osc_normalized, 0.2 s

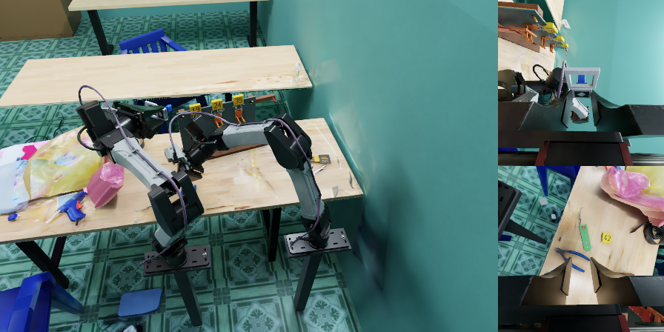R 258 202 117, -15 79 -60, 91 34 22, 39. L 276 227 382, 78 -61 -11, 11 -3 99, 38. Camera -539 74 974, 69 -10 -72, -14 -99 0

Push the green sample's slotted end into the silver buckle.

[0.037, 0.183, -0.060, 0.010, 0.163, 0.060, -0.09, 0.003, -0.003, -0.006, -0.010, 0.012, -0.007, 0.44]
